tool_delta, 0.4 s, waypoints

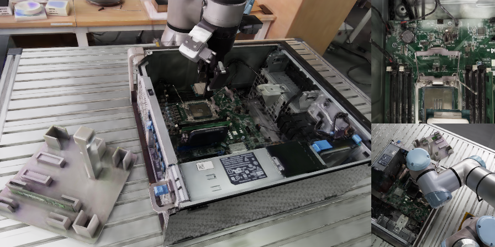R 96 365 469, 0 100 0, 29 0 -96, 46. Camera 489, 10 73 68, 99 -13 0

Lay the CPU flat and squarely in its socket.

R511489556501501499484
